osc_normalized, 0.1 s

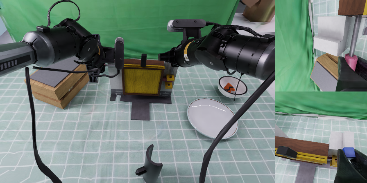R 444 -97 214, 75 10 -65, 12 -99 -1, 16. L 458 147 170, 63 -1 -77, -77 2 -63, 19. Camera 12 29 517, 69 -2 -73, 1 -100 3

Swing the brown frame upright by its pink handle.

[0.000, 0.000, 0.000, 0.000, 0.000, 0.000, 0.99, 0.000, 0.000, 0.000, 0.000, 0.000, 0.000, 1.00]
